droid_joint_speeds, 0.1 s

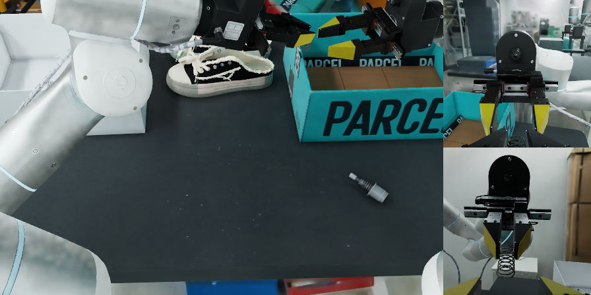R joints -51 83 -1 97 -42 0 8, 690 -136 345, -22 97 -7, 98 22 0, 41. L joints 46 68 14 117 89 39 -54, 676 -93 369, 21 -92 -34, -97 -23 0, 15. Camera 57 43 813, 66 -1 -75, -1 -100 1

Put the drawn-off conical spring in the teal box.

[0.09, 0.00, -0.10, 0.17, -0.12, 0.22, 0.07, 0.59, 0.00, 0.00, 0.00, 0.00, 0.00, 0.00, 0.00, 0.86]
